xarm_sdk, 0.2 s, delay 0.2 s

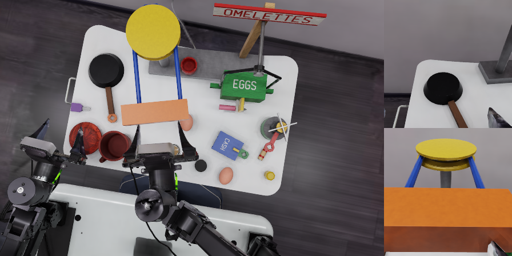R 284 17 295, 94 25 -21, 26 -97 2, 88. L 249 277 199, 97 -9 -22, -8 -100 5, 88. Camera 262 -67 999, 5 1 -100, 16 -99 0
right.set_servo_cartesian([284.3, 16.9, 295.1, 175.7, -77.6, 19.1])
right.set_gripper_position(850)
left.set_servo_cartesian([249.0, 276.5, 199.3, 168.3, -76.8, 6.8])
left.set_gripper_position(850)

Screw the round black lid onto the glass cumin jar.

right.set_servo_cartesian([296.6, 24.8, 296.3, 178.2, -77.7, 14.7])
